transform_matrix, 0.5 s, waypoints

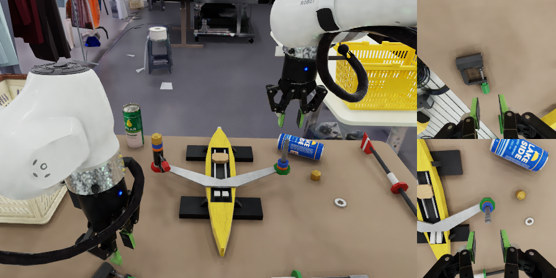R 572 -199 194, 1 0 -100, 1 -100 0, 41. L 271 150 91, -4 -9 -100, 91 -42 0, 31. Camera -93 -8 585, 83 1 -56, 2 -100 2
right matrix: 1.000 0.010 0.013 0.572 0.010 -1.000 0.002 -0.199 0.013 -0.002 -1.000 0.194; gripper: 0.041
left matrix: 0.418 0.908 -0.037 0.271 0.903 -0.420 -0.091 0.150 -0.098 0.005 -0.995 0.091; gripper: 0.031

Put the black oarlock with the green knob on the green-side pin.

right matrix: 1.000 0.009 0.013 0.571 0.009 -1.000 0.005 -0.198 0.013 -0.005 -1.000 0.194
left matrix: 0.415 0.909 -0.036 0.263 0.905 -0.417 -0.089 0.144 -0.096 0.004 -0.995 0.079
